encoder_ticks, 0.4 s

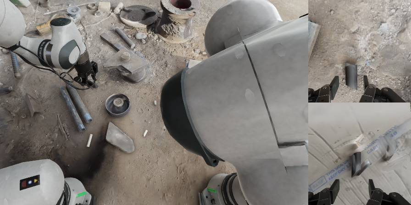R joints -93 -37 91 -152 59 135 -4, 390 -379 96, 0 0 -100, -74 -67 0, 56. L joints 18 26 -17 -129 16 153 -69, 535 294 33, 0 -1 -100, 84 -55 0, 48. Camera -1 3 759, 49 -5 -87, -3 -100 4
987,1627,3081,317,2718,3582,1997,56,2248,2349,1855,582,2225,3788,1261,48

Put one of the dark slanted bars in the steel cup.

987,1627,3080,317,2718,3582,1997,56,2240,2367,1866,585,2234,3804,1254,48
